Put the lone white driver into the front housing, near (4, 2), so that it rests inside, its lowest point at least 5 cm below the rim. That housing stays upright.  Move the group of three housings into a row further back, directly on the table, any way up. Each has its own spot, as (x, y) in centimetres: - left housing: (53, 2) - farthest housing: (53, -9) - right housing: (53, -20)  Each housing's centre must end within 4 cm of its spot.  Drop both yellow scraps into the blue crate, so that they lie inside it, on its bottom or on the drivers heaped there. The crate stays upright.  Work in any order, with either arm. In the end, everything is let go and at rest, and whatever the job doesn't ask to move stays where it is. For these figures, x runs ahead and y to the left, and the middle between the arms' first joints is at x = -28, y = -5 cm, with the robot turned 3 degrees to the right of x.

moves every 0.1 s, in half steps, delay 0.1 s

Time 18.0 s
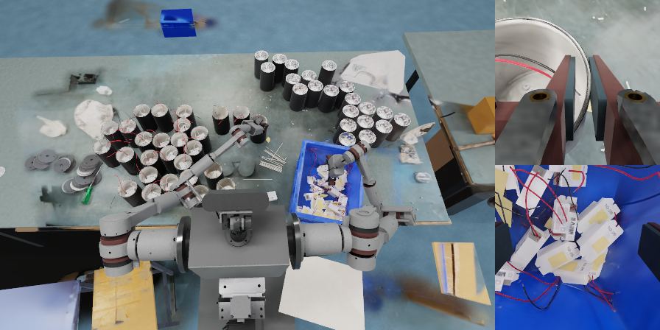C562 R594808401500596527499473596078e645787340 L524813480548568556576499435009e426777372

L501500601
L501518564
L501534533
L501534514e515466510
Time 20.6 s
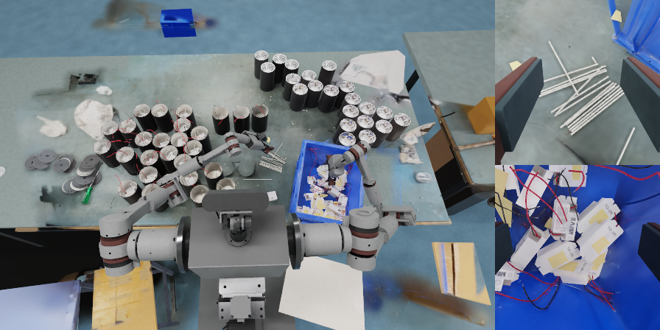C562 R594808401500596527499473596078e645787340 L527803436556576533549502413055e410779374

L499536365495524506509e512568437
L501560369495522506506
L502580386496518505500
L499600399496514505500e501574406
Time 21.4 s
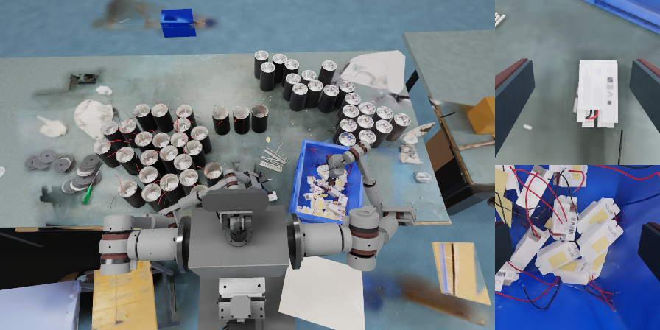C562 R594808401500596527499473596078e645787340 L527834392557581515524500403064e409803346

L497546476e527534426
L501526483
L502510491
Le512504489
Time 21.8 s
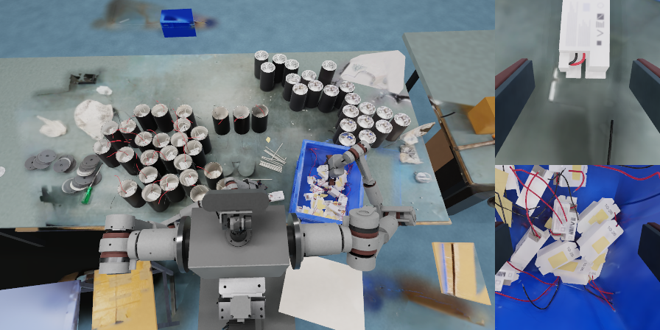C562 R594808401500596527499473596078e645787340 L526843388556582513523500403064e410809335

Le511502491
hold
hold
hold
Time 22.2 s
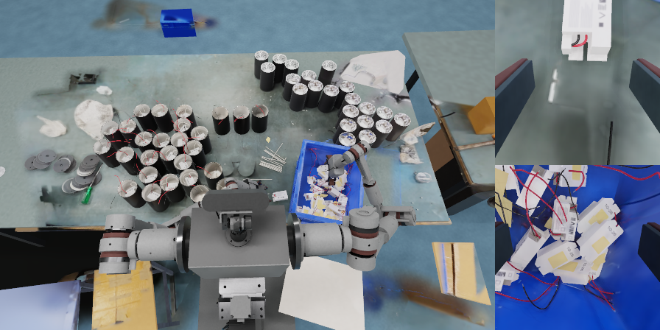C562 R594808401500596527499473596078e645787340 L526843388557581513522500403064e411809334

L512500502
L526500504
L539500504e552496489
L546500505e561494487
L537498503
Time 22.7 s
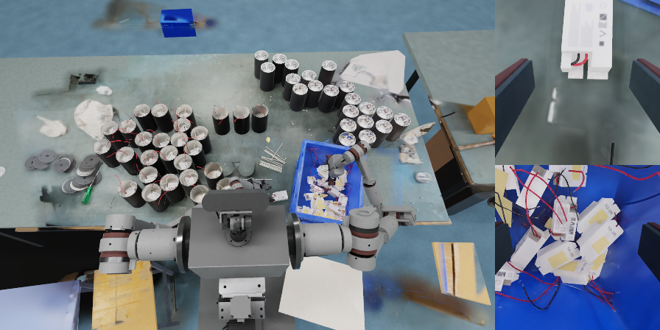C562 R594808401500596527499473596078e645787340 L532843389556582513522501403064e417808333

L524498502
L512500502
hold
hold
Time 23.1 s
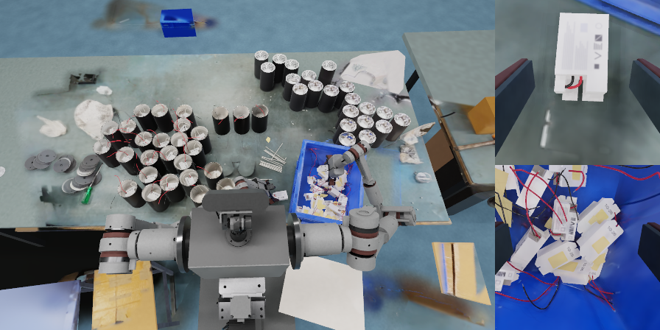C562 R594808401500596527499473596078e645787340 L536843389556582513522500403064e422807333

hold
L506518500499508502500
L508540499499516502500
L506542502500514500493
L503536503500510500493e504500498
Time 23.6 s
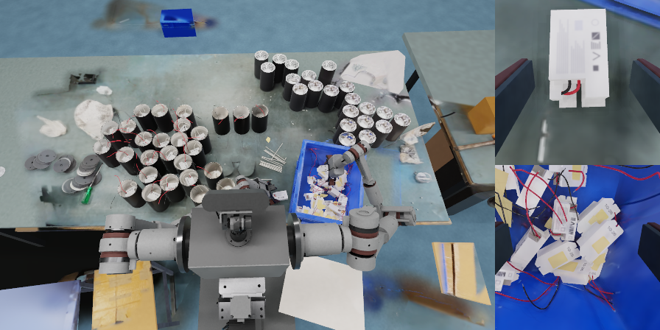C562 R594808401500596527499473596078e645787340 L538848389557582509515500401064e422807335

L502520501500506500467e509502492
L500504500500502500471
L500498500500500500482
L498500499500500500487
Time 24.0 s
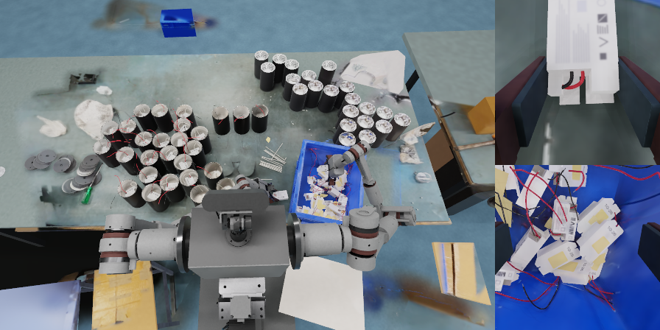C562 R594808401500596527499473596078e645787340 L537852390557582507512500401044e422807335

L500500500500500500487
L500500500500500500487
L500482500
L500462500
L491432498498496509490
L483408499495494515490
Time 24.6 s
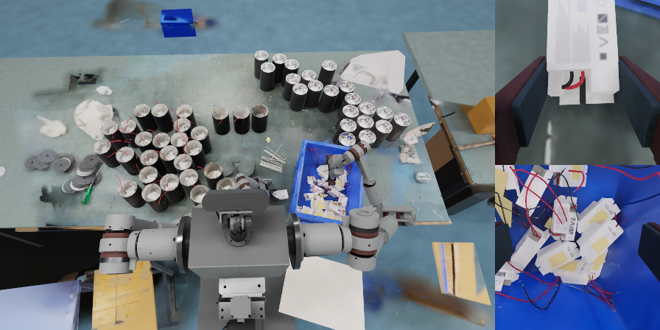C562 R594808401500596527499473596078e645787340 L536847389555583506512499401044e424805336

L477388502496492520490
L467378501494490526490
L463374500494490526490
L458374503494490529490e530406610
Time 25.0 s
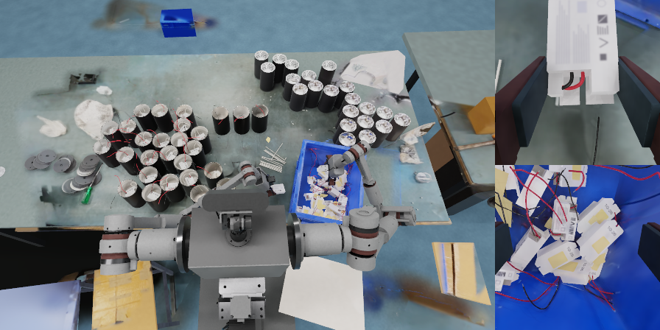C562 R594808401500596527499473596078e645787340 L529823388539592505519497402044e434796347

L436392501492488530490e501402619
L411404509496490533490
L392434503494490532490
L381458504495488527490
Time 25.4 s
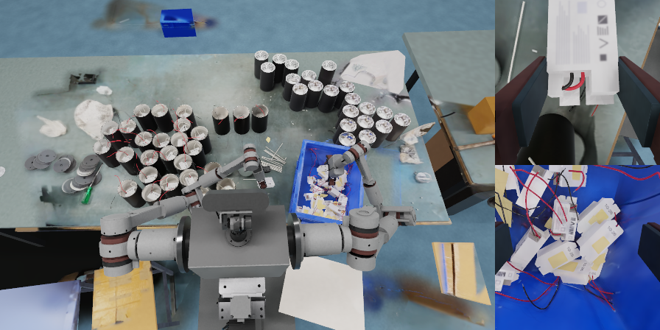C562 R594808401500596527499473596078e645787340 L513802387515599501529497404044e437779366

L376482497494490526490e454488532
L375494496494490526490e442494532
L384496501496490523490
L398498497494492519490
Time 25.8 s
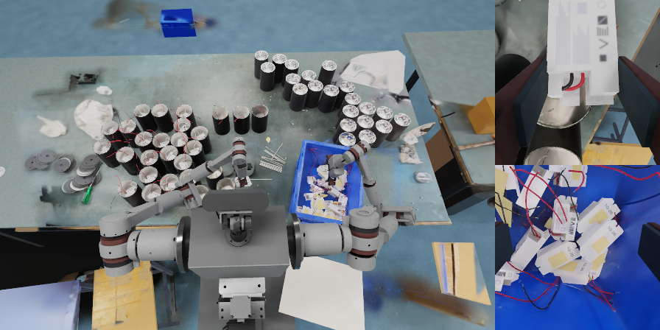C562 R594808401500596527499473596078e645787340 L487798386496600497537498407044e430776372

L422500496495494515490
L440500499497496510490e467498511
L464500499498498506490e471494515
L480498502499498504490
